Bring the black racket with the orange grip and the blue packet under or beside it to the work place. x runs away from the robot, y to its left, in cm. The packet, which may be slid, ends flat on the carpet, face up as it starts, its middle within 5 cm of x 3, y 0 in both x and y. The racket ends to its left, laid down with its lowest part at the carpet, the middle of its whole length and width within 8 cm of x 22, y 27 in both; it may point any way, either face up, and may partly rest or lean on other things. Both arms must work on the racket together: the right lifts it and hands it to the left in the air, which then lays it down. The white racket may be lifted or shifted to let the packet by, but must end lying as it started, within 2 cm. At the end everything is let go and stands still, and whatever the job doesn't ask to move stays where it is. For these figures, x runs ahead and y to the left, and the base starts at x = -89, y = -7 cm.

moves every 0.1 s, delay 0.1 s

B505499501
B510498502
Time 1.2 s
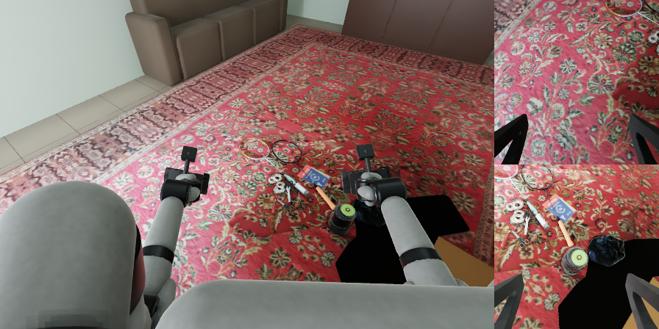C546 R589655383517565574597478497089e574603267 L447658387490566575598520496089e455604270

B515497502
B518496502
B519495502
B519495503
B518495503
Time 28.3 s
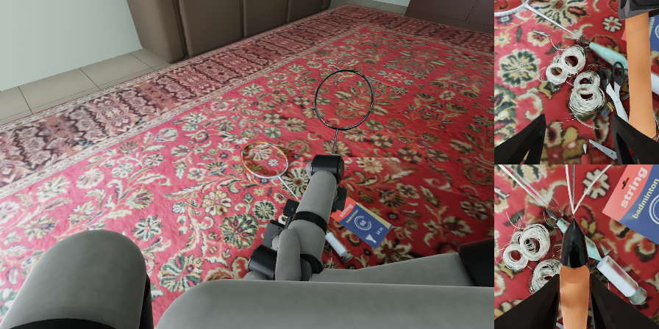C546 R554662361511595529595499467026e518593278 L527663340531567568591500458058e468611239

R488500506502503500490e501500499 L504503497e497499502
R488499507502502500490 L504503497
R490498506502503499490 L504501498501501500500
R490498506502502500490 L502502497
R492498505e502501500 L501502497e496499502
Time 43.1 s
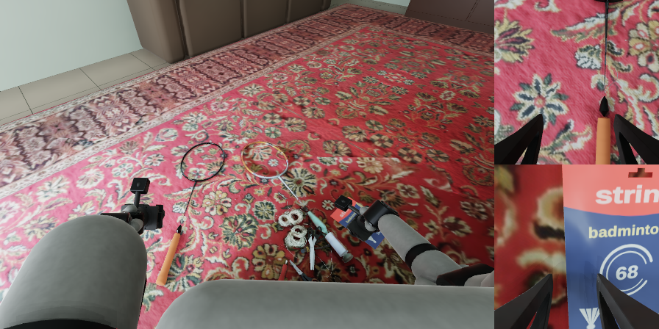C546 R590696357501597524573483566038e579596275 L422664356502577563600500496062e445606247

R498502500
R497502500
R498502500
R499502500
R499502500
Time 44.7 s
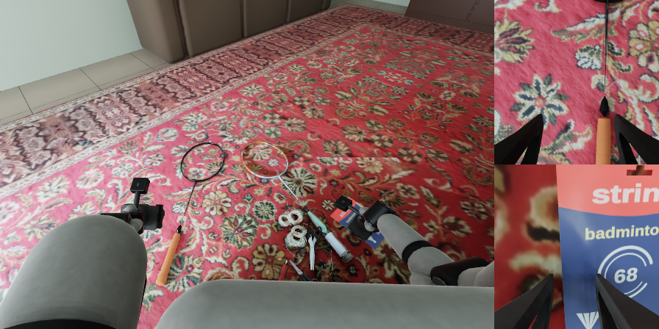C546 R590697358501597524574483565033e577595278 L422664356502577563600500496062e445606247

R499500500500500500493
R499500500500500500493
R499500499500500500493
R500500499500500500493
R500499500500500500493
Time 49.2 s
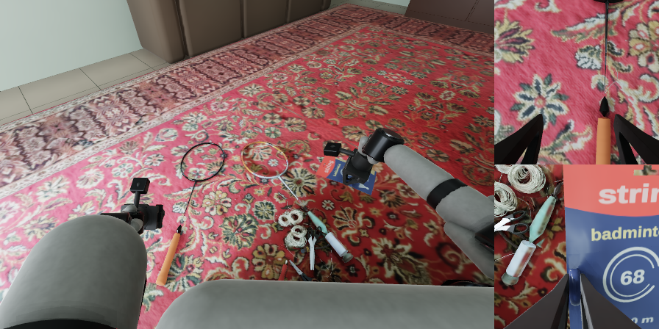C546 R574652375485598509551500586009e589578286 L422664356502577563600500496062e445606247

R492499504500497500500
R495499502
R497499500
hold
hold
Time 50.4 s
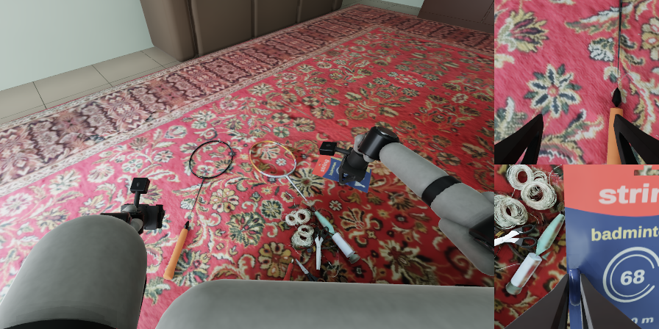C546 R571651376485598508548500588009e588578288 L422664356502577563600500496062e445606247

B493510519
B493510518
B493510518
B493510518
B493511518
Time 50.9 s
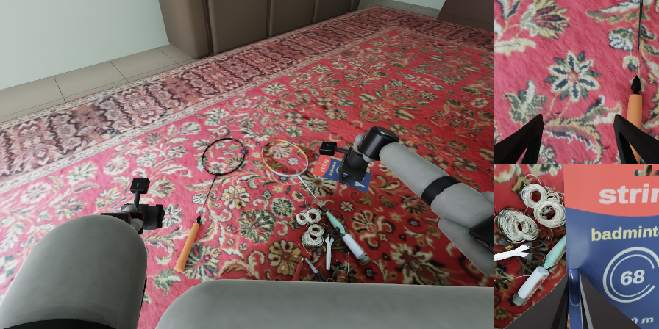C546 R571651376485598508548500588009e588578288 L422664356502577563600500496062e445606247

B493511519
B493511519
B493510519
B493510519
B493510518
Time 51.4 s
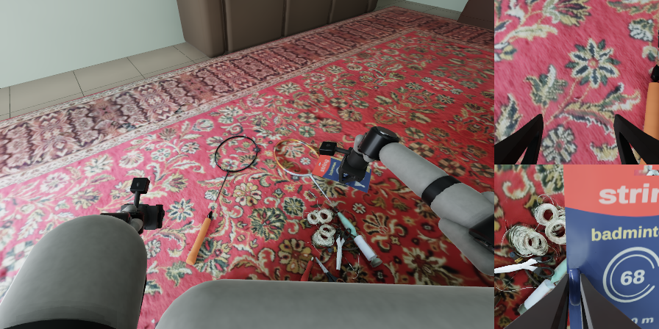C546 R571651376485598508548500588009e588578288 L422664356502577563600500496062e445606247

B493511518
B493511518
B493511518
B493510519
B493510519
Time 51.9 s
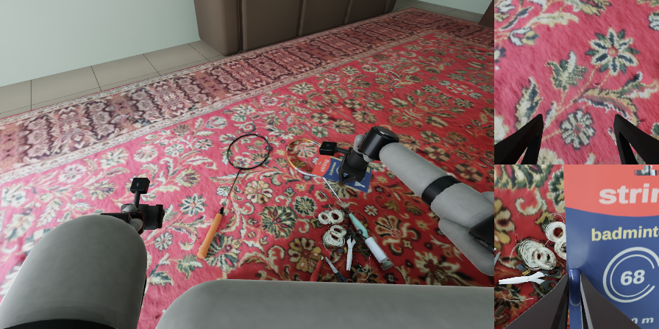C546 R571651376485598508548500588009e588578288 L422664356502577563600500496062e445606247

B493510519
B493510519
B493511518
B493511518
B493511518
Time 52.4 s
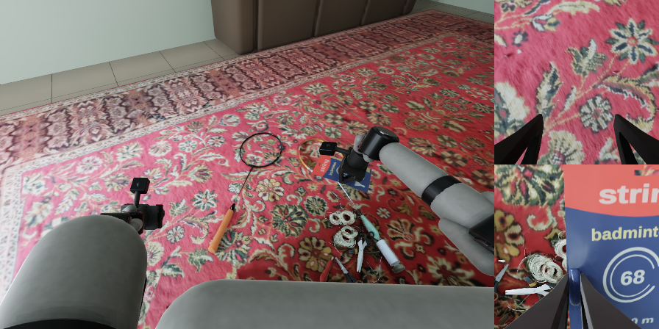C546 R571651376485598508548500588009e588578288 L422664356502577563600500496062e445606247

B493511518
B493510519
B493510519
B493510518
B493510518
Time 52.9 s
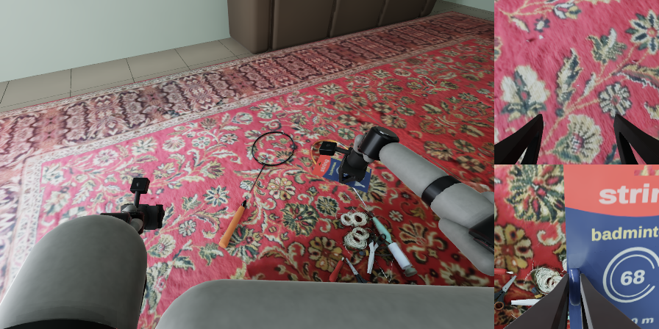C546 R571651376485598508548500588009e588578288 L422664356502577563600500496062e445606247

B493511518
B493511519
B493511519
B495508513
B497505507
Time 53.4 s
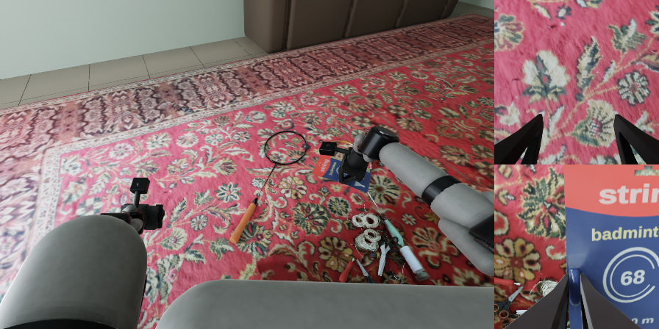C546 R571651376485598508548500588009e588578288 L422664356502577563600500496062e445606247

hold
hold
hold
R497507491
R493514483
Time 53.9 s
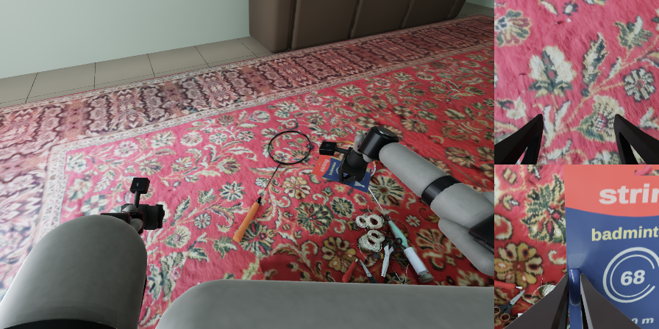C546 R571651376484598509548500588009e588579286 L422664356502577563600500496062e445606247

R488523475
R489527470
R489524471
R488523473
R488523473
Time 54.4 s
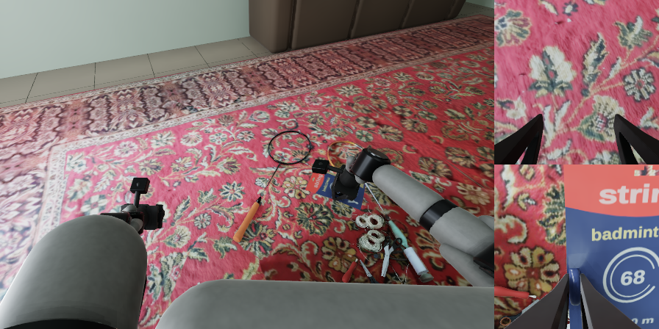C546 R565662365485598509548499588009e589585279 L422664356502577563600500496062e445606247

R488524472
R487524471
R488523471
R487523472
R488523472
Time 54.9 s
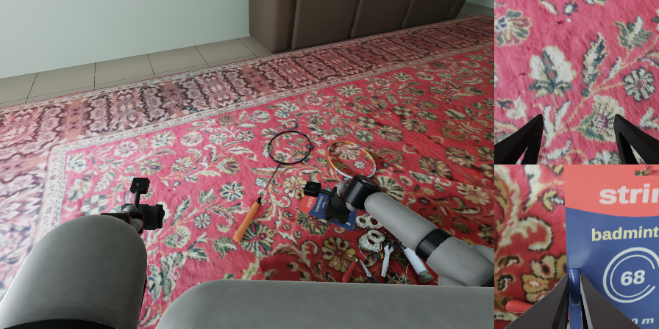C546 R559673353485598509548500588009e588591272 L422664356502577563600500496062e445606247

R487523471
R487522472
R488524473
R489523477e490514482
R489519481e490512485
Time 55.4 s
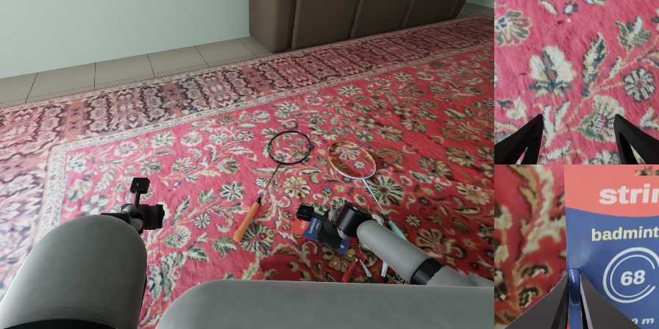C546 R553684340485599508548500588009e586596264 L422664356502577563600500496062e445606247

R489517485
R493513491
R495512493
R496510494
R497506496
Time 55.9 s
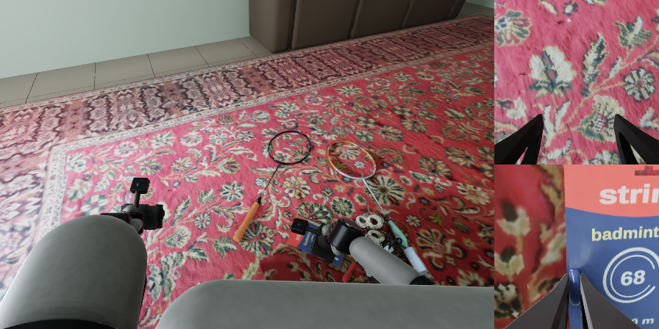C546 R549692334485599508548501588009e583600260 L422664356502577563600500496062e445606247

R498505498
R498505499
R497507497
R497507496
R497507496
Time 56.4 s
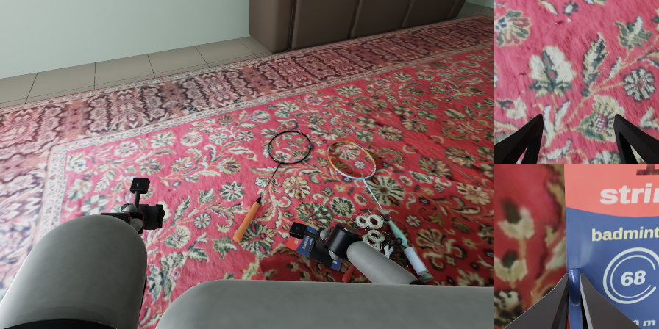C546 R548695333485599508548500588009e581601259 L422664356502577563600500496062e445606247

R498505497
R499503498
hold
hold
hold
R500501500500500501519
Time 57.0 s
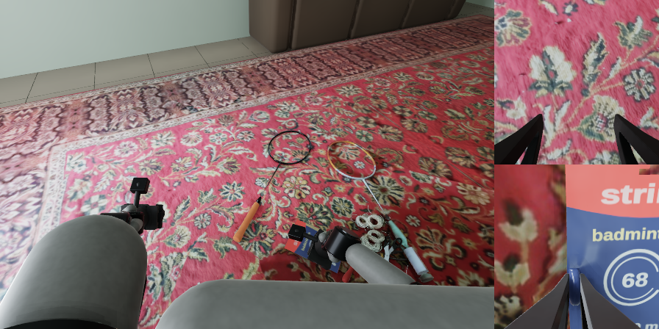C546 R548696332485598508548500588009e581602259 L422664356502577563600500496062e445606247

R500500499500500501519
R500499499500500500513
hold
hold
hold
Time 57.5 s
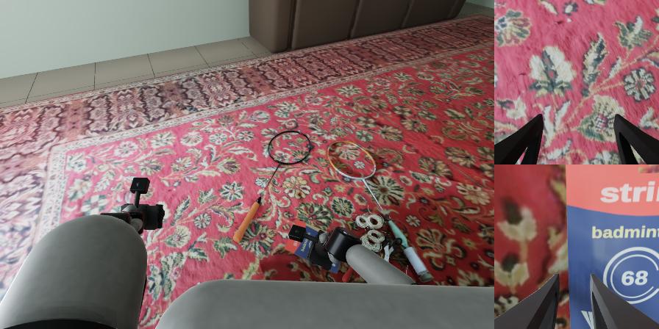C546 R548696332484598508548500588027e581602258 L422664356502577563600500496062e445606247

hold
R499488501
R499476501
R502464502
R505460503
R508454509500500501509
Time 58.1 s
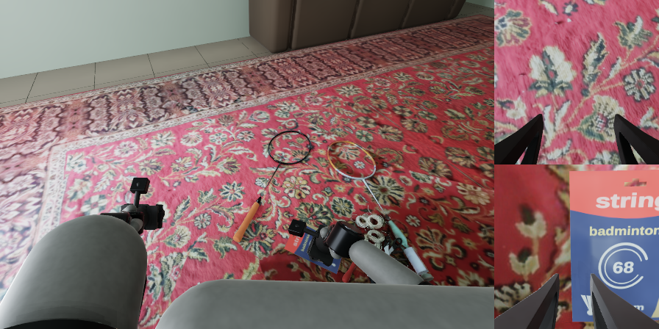C546 R547686332484598509548500588027e585599258 L422664356502577563600500496062e445606247

R509451512501500502509
R511449514501500502514
R512450515500501502509
R512450517501501502513
R511451516501500502508e515484506
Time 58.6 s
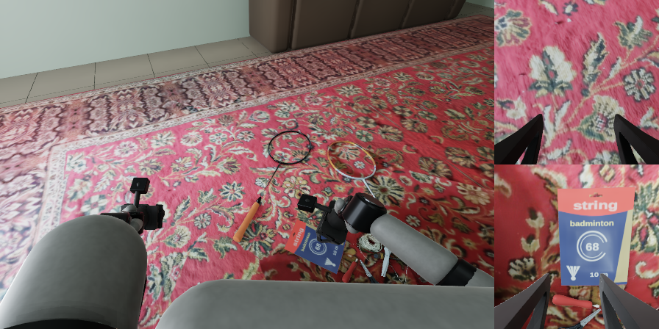C546 R551660339480597511548500588046e596591260 L422664356502577563600500496062e445606247

R508463511501500502508e510488504
R506474507
R504488502
R502495500
hold
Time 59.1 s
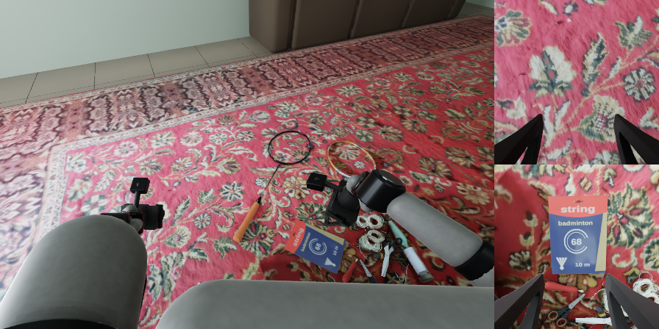C546 R554649343479597513548499588053e600587262 L422664356502577563600500496062e445606247

hold
hold
hold
hold
hold
hold
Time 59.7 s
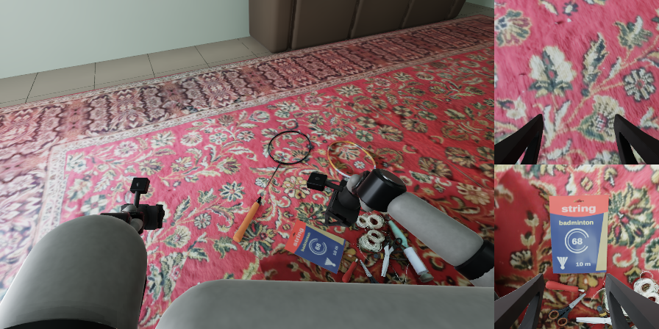C546 R554649343478597512548500588053e600587262 L422664356502577563600500496062e445606247

hold
hold
hold
hold
hold
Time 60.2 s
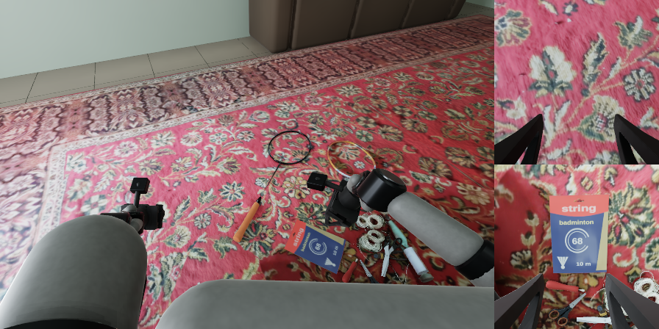C546 R554649343478597512548500588053e600586262 L422664356502577563600500496062e445606247

hold
hold
hold
hold
hold
